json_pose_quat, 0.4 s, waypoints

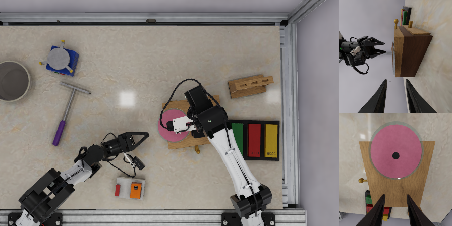R 375 -193 143, -2 11 -99, 99 16 -1, 43. L 328 -17 84, 35 -94 -2, -2 2 -100, 36. Camera 355 -94 1230, 5 -1 -100, 0 -100 1
{"right": {"position": [0.375, -0.193, 0.143], "rotation": [0.045, -0.647, -0.761, -0.034], "gripper": 0.043}, "left": {"position": [0.328, -0.017, 0.084], "rotation": [0.122, -0.131, 0.702, -0.689], "gripper": 0.036}}

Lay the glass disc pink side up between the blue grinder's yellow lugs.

{"right": {"rotation": [0.047, -0.647, -0.760, -0.040]}, "left": {"position": [0.329, -0.017, 0.090], "rotation": [0.127, -0.123, 0.696, -0.695]}}
